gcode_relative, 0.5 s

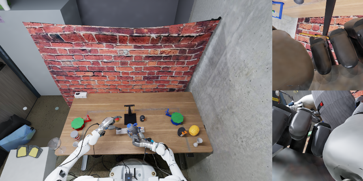R 459 -10 196, 65 45 61, 30 -89 33, 65, tips -74 -127 230, -71 -211 230, -30 -140 134, -6 -137 140, 10 -146 127. L 525 110 182, 11 -70 -71, 99 0 15, 90, tips -73 120 218, -75 228 216, -28 153 120, -7 157 116, 12 162 110. Camera -71 -41 1339, 65 0 -76, -2 -100 -1

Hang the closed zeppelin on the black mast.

T1 G91 G1 X84.0 Y-17.5 Z-6.7 A-23.2 B4.4 C-16.6 S21.4
T2 G91 G1 X-6.2 Y-18.8 Z19.0 A9.4 B-2.5 C-3.1 S92.5
